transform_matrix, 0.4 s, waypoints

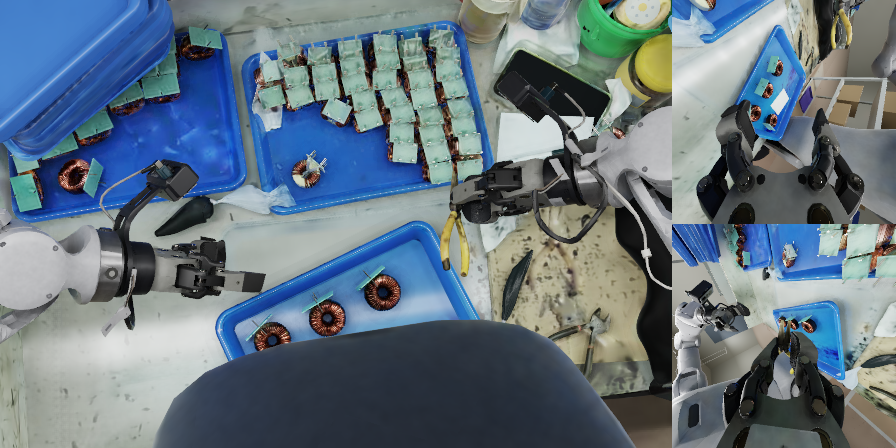R 359 -167 176, 6 80 -60, -11 -60 -80, 16. L 297 105 181, -7 -81 -59, -34 -53 77, 79. Camera 187 4 1034, 18 -2 -98, -11 -99 0
right matrix: 0.992 -0.113 0.061 0.359 -0.117 -0.595 0.795 -0.167 -0.053 -0.796 -0.603 0.176; gripper: 0.016
left matrix: 0.938 -0.340 -0.069 0.297 -0.252 -0.533 -0.807 0.105 0.238 0.775 -0.586 0.181; gripper: 0.079

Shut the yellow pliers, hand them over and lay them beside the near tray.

right matrix: 0.999 -0.034 0.029 0.368 -0.035 -0.201 0.979 -0.059 -0.028 -0.979 -0.202 0.185; gripper: 0.000
left matrix: 0.995 -0.102 -0.023 0.304 -0.043 -0.205 -0.978 0.075 0.095 0.973 -0.209 0.189; gripper: 0.081
